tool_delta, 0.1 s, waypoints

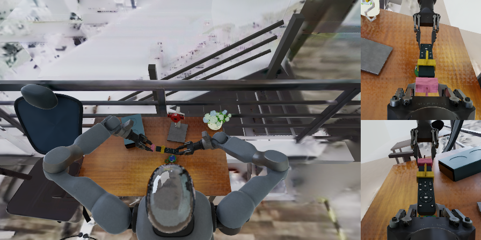R -39 1167 520, -91 40 -8, 2 24 97, 37. L -196 1131 531, 70 69 -18, -1 -25 -97, 44. Camera 1268, -1 84 55, 100 1 0

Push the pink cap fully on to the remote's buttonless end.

R500500500500500500463 L503500505500500500456
